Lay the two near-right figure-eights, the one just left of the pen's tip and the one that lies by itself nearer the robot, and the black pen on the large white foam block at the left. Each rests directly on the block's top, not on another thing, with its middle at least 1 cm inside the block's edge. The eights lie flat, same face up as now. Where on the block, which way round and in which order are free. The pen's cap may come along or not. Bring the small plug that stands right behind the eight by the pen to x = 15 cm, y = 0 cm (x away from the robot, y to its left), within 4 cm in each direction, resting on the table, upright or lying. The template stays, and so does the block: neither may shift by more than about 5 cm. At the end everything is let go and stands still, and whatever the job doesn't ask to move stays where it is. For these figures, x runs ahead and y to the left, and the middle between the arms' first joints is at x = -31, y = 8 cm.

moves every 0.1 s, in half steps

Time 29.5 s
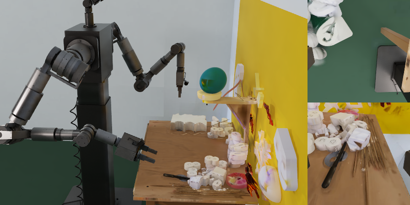C520 R505694602593535488489495401080e354670608 L546694809501600496488496401080e489672823

R525506505497482506500
R551510507493464511500
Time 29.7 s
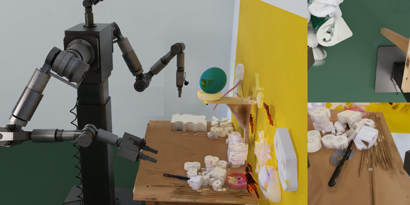C520 R508696604592538497499495400080e357670598 L546694809501600496488496401080e489672823

R561506504485456512492
R558504500483454514492
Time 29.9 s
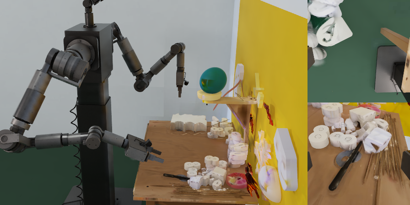C520 R513697606590543510515491402075e367667578 L546694809501600496488496401080e489672823

R558504496485454514492
R557502492485454512494
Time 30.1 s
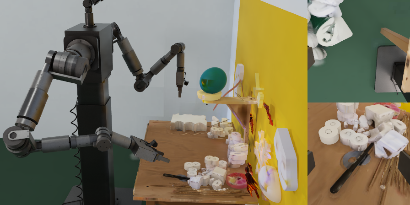C520 R518699608584549525534489406070e379660560 L546694809501600496488496401080e489672823

R555500490485454512493
R557500486485456512494
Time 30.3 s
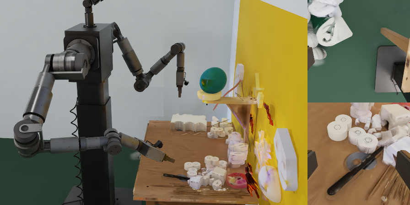C520 R521700609577553534547488413067e388655551 L546694809501600496488496401080e489672823

R559496488487458511493
R560494496489458513495
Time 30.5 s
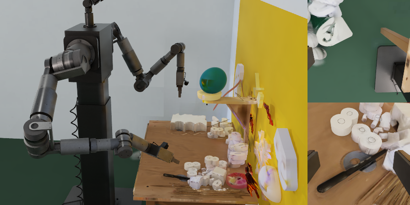C520 R526702608564562546566486426062e402654547 L546694809501600496488496401080e489672823

R562492500491458511494
R565490503493458511494
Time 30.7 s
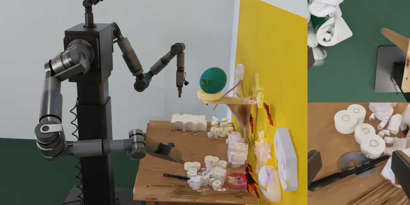C520 R530704609552567553578488439058e414657548 L546694809501600496488496401080e489672823

R563492505493458513493
R565492509493458511495
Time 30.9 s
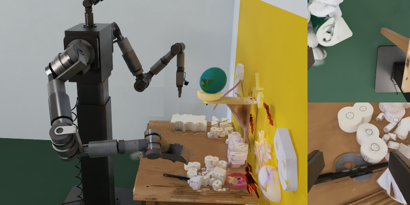C520 R535705609538572558588491453054e428658551 L546694809501600496488496401080e489672823

R568494511493458511500
R566498515491456513500
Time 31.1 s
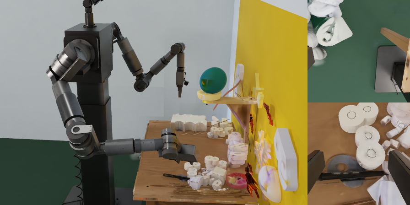C520 R540706610524575561595495469053e443658556 L546694809501600496488496401080e489672823

R561512524493458511500
R554522533493460511500
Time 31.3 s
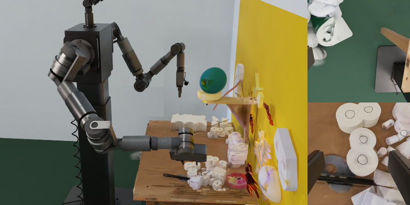C520 R545709612510578561599498486053e457656562 L546694809501600496488496401080e489672823

R534528535497480506500
R526524534
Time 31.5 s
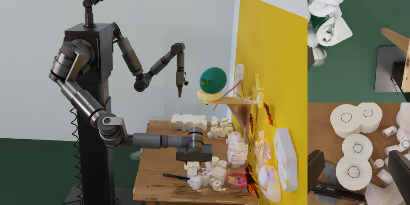C520 R548711616506579561600499492053e464654567 L546694809501600496488496401080e489672823

R508518517e506514521
R502504504e503508514
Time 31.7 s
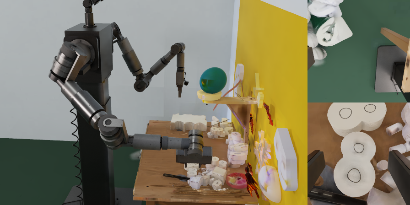C520 R548715617505579560600500491053e465656569 L546694809501600496488496401080e489672823

R504496502
R504496498
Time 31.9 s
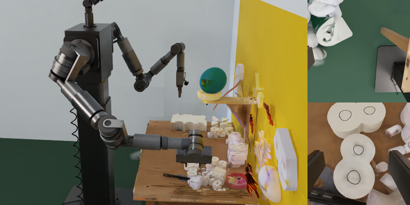C520 R548714617505579561600500491053e465656570 L546694809501600496488496401080e489672823

R504496498
R504496498
R504498498
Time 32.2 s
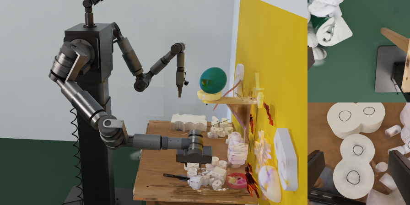C520 R548714617506579561600500491053e465656570 L546694809501600496488496401080e489672823

hold
hold
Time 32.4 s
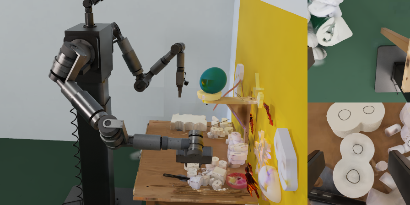C520 R548714617506579561600500491053e465656570 L546694809501600496488496401080e489672823

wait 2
R499516514
R499532526
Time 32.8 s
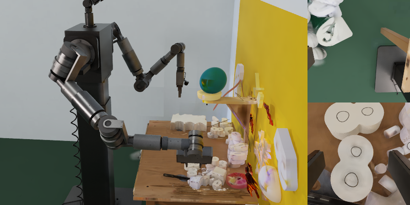C520 R548716619506579561600499490053e465657570 L546694809501600496488496401080e489672823

R499538530
R499540528500502502500
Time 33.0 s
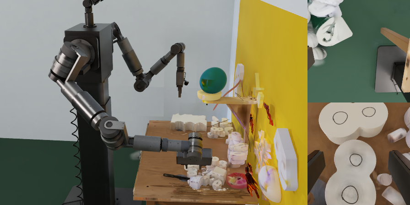C520 R549719621507579561600499490053e465659572 L546694809501600496488496401080e489672823

R498532522
R498522516
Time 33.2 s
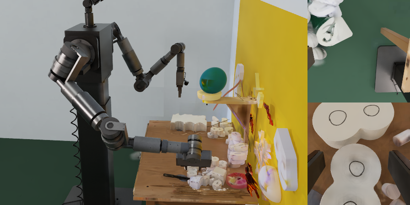C520 R549722624507579561599500490053e465660574 L546694809501600496488496401080e489672823

R501510508500500500495
R500504502500500500495
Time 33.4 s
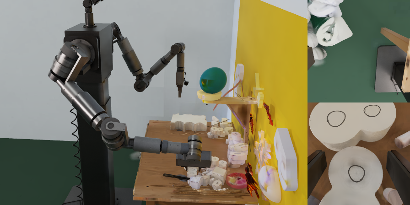C520 R549723624507579561599500489050e465660574 L546694809501600496488496401080e489672823

R500502500500500500489
R498502500500500500489
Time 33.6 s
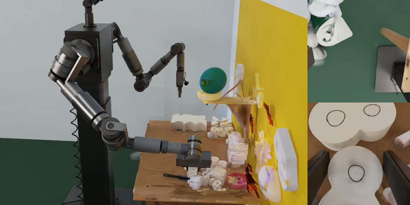C520 R549723624507579562599500489043e465660574 L546694809501600496488496401080e489672823

R498500500500500500489
R500500500500500500489
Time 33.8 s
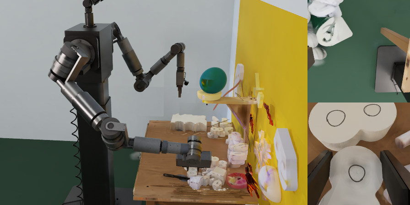C520 R549723624507579562599500489039e465660574 L546694809501600496488496401080e489672823

R500500500500500500489
R500500500500500500495
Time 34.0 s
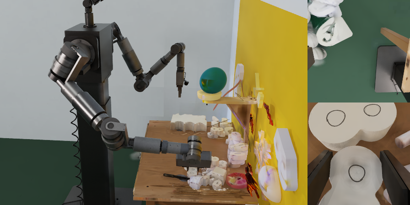C520 R549723624507579562599500489038e465660574 L546694809501600496488496401080e489672823

R500500498500500500495
R500486504500500500495
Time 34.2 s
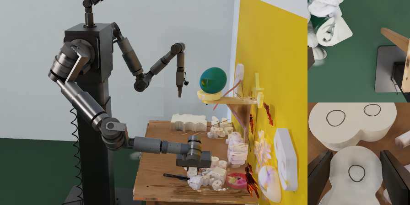C520 R549723624507579561599500489038e465660574 L546694809501600496488496401080e489672823

R501472508500500500505
R503454506e502498502
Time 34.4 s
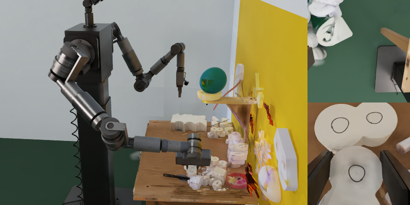C520 R548721625506579561599500489038e464660574 L546694809501600496488496401080e489672823

R502442502e504496500
R504460504
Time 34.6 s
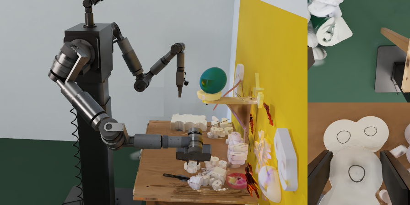C520 R548715626506579561599500490038e465660574 L546694809501600496488496401080e489672823

R502488500
hold
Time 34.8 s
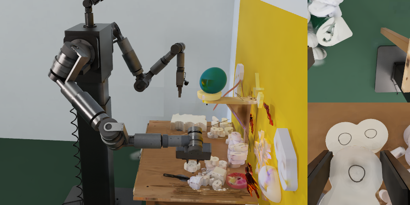C520 R548714626506579561599500490038e465660574 L546694809501600496488496401080e489672823

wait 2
R497494532
R495490565
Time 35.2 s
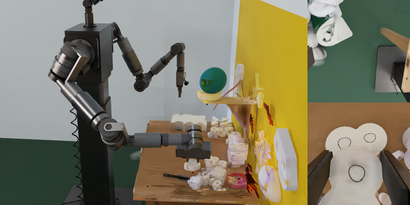C520 R548713629506579561599500489038e465660575 L546694809501600496488496401080e489672823

R490488598500504500500
R488486618500508500500
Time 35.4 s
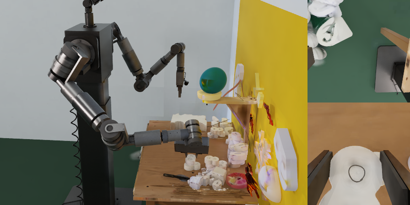C520 R548712640508579560599501486038e465662577 L546694809501600496488496401080e489672823

R485484630500506498500
R486484632500508498500
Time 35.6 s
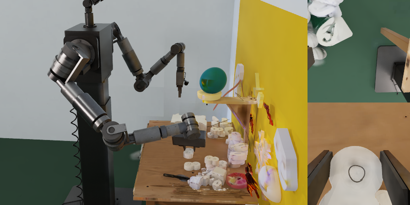C520 R547710653511579560598500482038e465665582 L546694809501600496488496401080e489672823

R484484634502508500500e505532566
R484484634502508500500e508530574
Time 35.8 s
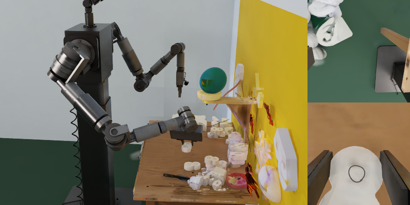C520 R545709666513579559597500478038e466668588 L546694809501600496488496401080e489672823

R484480638502510500500
R484480638502510498500
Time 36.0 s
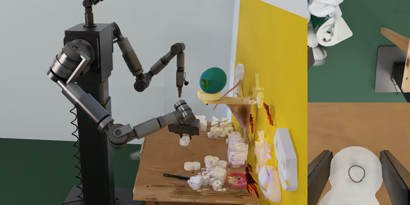C520 R545706679517579559596500472038e467670596 L546694809501600496488496401080e489672823

R488480638502510498500
R490480638500510500500
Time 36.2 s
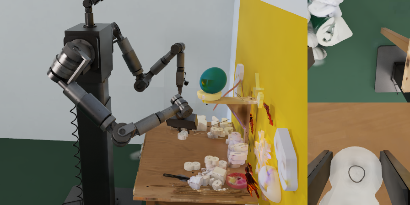C520 R544705693519579558595501467038e469671604 L546694809501600496488496401080e489672823

R492480638500510500500
R494476639502510498500
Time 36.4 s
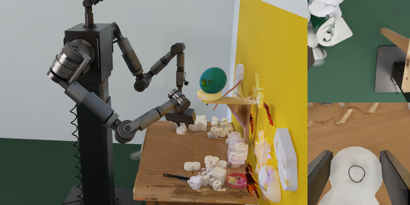C520 R543704703521579557593501464038e471671610 L546694809501600496488496401080e489672823

R494478637502510498500
R496478637500508500500
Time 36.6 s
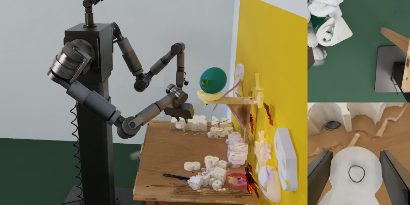C520 R543701720525579556591500459038e473670623 L546694809501600496488496401080e489672823

R496478639500508500500e512480617
R497476641502508500500e509476620
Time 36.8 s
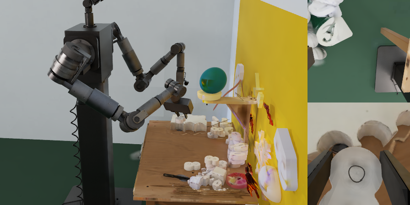C520 R544700729527580554590499456038e475668632 L546694809501600496488496401080e489672823

R493480642502508500500
R496486635500506500500
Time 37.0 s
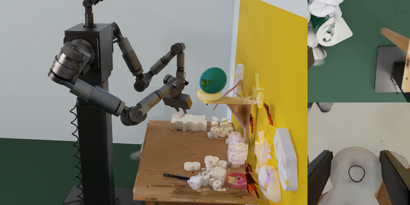C520 R544698747530579554587500452038e475664646 L546694809501600496488496401080e489672823

R494512613
R493534589500500500500
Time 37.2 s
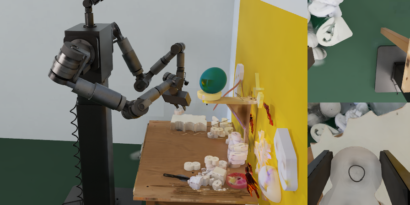C520 R544700758530579554587500451038e475661654 L546694809501600496488496401080e489672823

R493548549
R492552523
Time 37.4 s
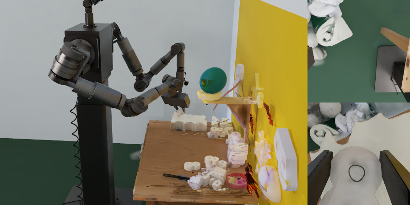C520 R544705762531579554587500451038e474660658 L546694809501600496488496401080e489672823

R497540506
R498528500
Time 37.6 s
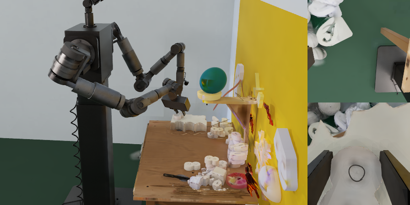C520 R544709762530579553587500451038e473661658 L546694809501600496488496401080e489672823

R500512500500500500518
R498504500500500500518
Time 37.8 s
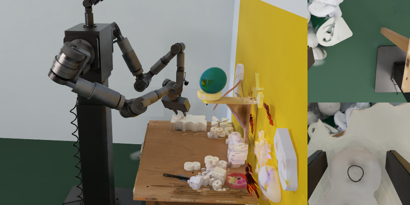C520 R544710762530579553587500451052e473661658 L546694809501600496488496401080e489672823

R498500500500500500507
hold
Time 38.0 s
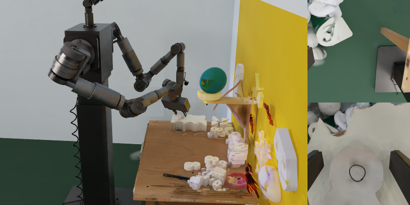C520 R544710762530579553587500451056e473661658 L546694809501600496488496401080e489672823

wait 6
R500468498
R500434498
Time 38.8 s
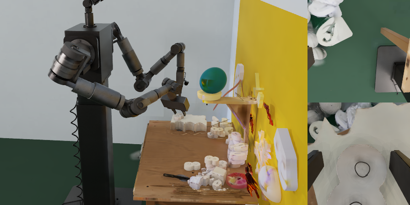C520 R543707762530580553587500451056e473661657 L546694809501600496488496401080e489672823

R503434455502508498500
R505450413502516498500
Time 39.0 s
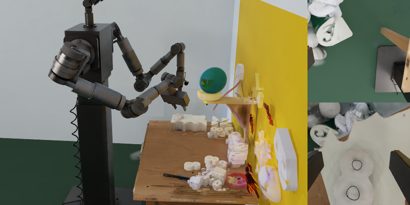C520 R543699756532579553585500448056e474662654 L546694809501600496488496401080e489672823

R505484377500522498500
R504502367500524498500
